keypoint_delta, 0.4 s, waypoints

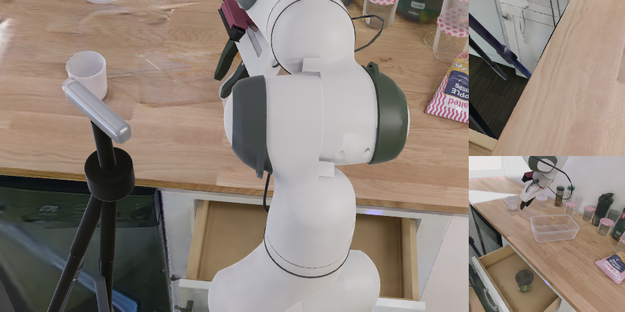R -20 1071 1041, -47 87 -14, -28 0 96, 41. Camera 1235, 0 78 63, 100 0 0

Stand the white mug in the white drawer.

R351507614517500488500500472
